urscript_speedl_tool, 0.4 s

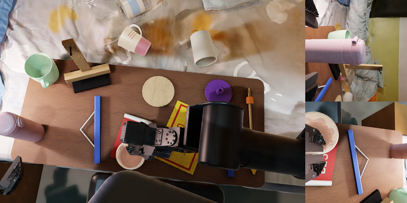R -62 765 80, -57 82 8, 13 0 99, 5. L -418 743 61, 36 13 93, 93 0 -36, 82. Camera 925, 0 97 26, 100 0 0

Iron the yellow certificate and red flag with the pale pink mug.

speedl(in_tool([0.029, 0.070, -0.080, -0.01, 0.00, 0.01]), a=5) # right
rq_move(255) # right
speedl(in_tool([-0.006, 0.134, -0.038, 0.08, -0.11, -0.02]), a=5) # left
rq_move(31) # left
